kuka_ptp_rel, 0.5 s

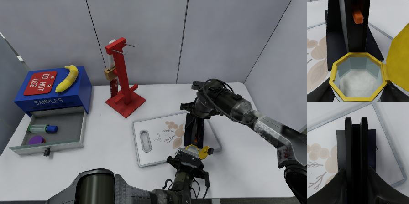R joints 28 98 -75 -17 57 46, 361 -174 160, 34 -8 -94, -19 -98 1, 20. L joints -79 128 -70 -79 -49 41, 242 -145 57, 81 -37 -46, -41 -91 0, 51. Camera -11 -10 699, 63 2 -78, 1 -100 -2

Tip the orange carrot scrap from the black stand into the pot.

R: PTP_REL {A1 11.43, A2 -10.24, A3 15.39, A4 -25.15, A5 -6.55, A6 27.62}
R: GRIP(0.0)
L: GRIP(10.8)
